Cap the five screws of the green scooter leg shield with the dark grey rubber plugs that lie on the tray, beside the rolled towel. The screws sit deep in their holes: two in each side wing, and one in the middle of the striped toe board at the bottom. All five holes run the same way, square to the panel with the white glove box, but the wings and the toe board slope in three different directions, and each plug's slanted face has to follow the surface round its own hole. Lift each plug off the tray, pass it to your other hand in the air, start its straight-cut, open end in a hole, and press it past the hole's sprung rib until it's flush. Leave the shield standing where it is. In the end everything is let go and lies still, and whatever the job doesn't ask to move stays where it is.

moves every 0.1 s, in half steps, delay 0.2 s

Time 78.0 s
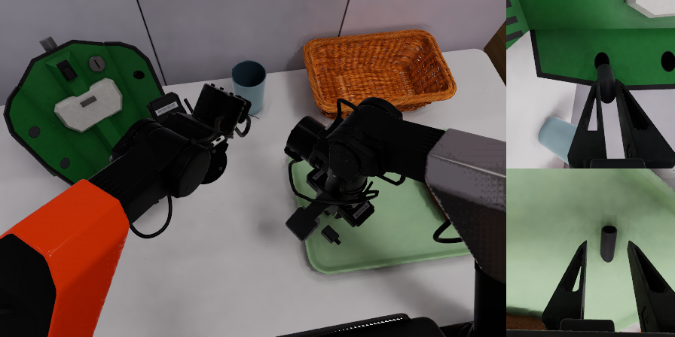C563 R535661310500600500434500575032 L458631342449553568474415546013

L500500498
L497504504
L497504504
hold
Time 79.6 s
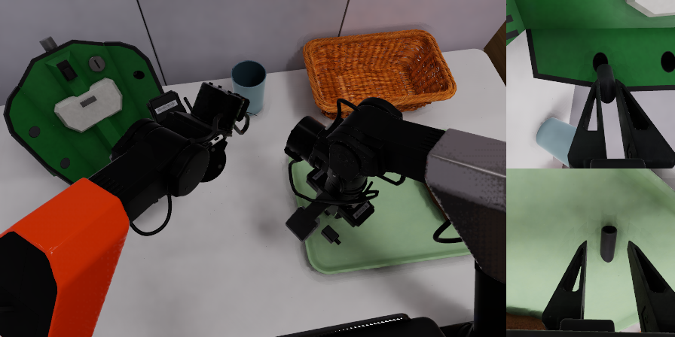C563 R535661310500600500434500575032 L457631344449552568474415546013

L496512511
L496512513
L496510513
L496510513
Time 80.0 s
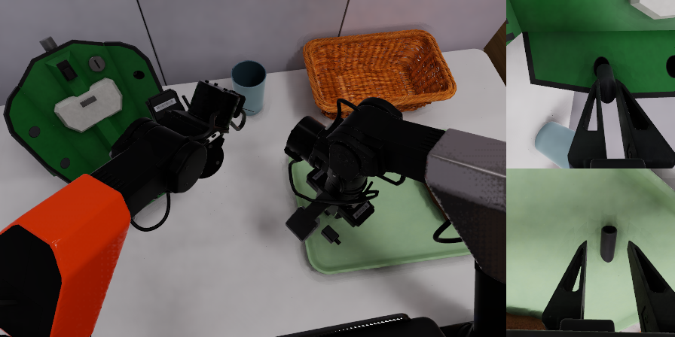C563 R535661310500600500434500575032 L456633346449552568475415546013

L494510513
L492508509
L495504507
L497502504
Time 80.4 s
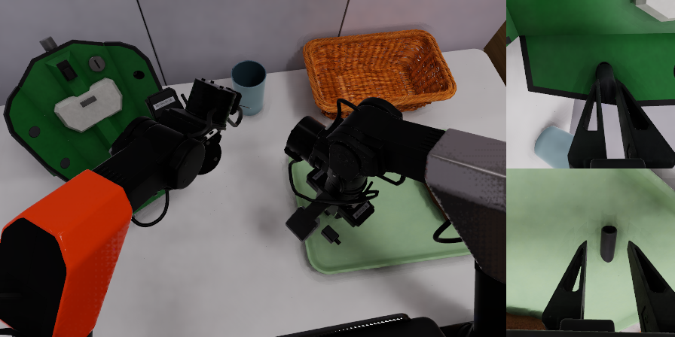C563 R535661310500600500434500575032 L455635348449552568475415546013

hold
hold
hold
R500512502 L500500500500500498514
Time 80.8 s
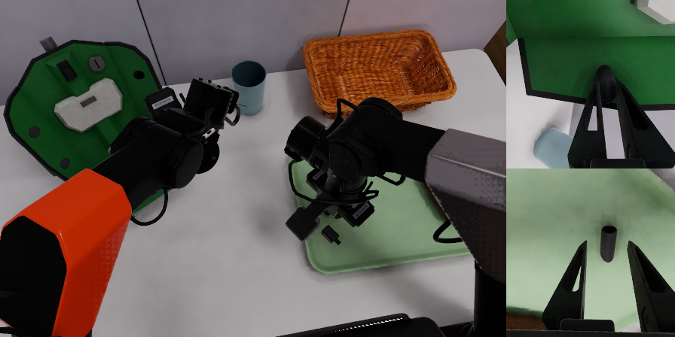C563 R535661310500600500434500575032 L454635349449552568475415546013

R499524506 L500500500500500498510
R501532504 L503494492500500498508
R502532502 L506490487
R502524498498500498492 L509490483
R502518498498500498492 L511486482
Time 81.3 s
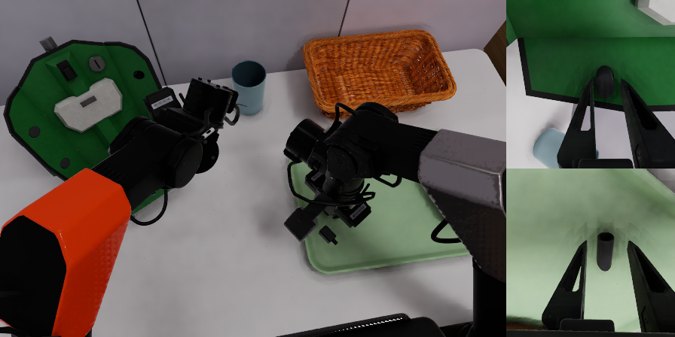C563 R535665311499600500434499575032 L454635348449553568474415546022

R500510500500500500478 L511490486500500500495
R500506500500500500482 L508494491500500500495
R500502500500500500491 L502502502500502500480
R500500500500500500495 L496506509500502500482
